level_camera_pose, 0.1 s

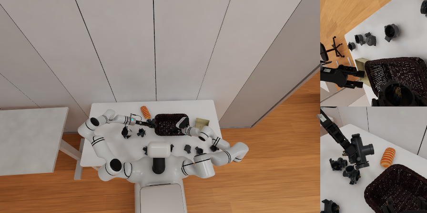R 99 1231 551, -55 70 46, 67 4 74, 51. L -74 1207 556, 80 59 10, -59 74 32, 54. Camera 1444, 0 86 51, 100 0 0
R525808388445570546567504574051 L482802389580559510441574532054

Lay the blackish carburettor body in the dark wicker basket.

R516805386439567544560503580051 L482802389580559510441574532013
